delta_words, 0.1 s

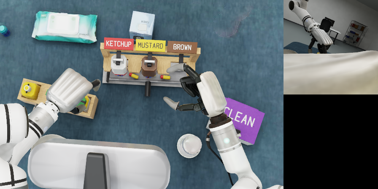R 67 836 176, -99 -5 9, 10 -38 92, 60, tips -21 87 129, -33 142 146, -32 81 87, -42 81 67, -56 83 55. L -148 955 167, 33 94 -8, 58 -14 80, 49, tips -3 89 127, 12 136 147, 18 80 84, 35 78 77, 50 82 63. Camera 1124, 0 98 18, 100 0 0

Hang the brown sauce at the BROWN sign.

R right 8 up 6 near 1 tipleft 1 open 4t500501499i500500500 L right 25 up 10 near 3 tipaway 6 cw 8 open 9t500500500
